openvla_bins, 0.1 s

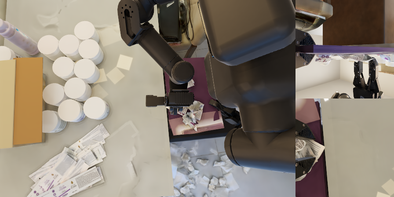R 123 34 871, 4 18 98, 1 -98 18, 37. L 328 23 901, -82 -56 10, 0 -17 -99, 10. Camera 880, 0 -17 -99

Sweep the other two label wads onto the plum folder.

117 126 118 128 128 128 85 128 128 128 128 128 128 0
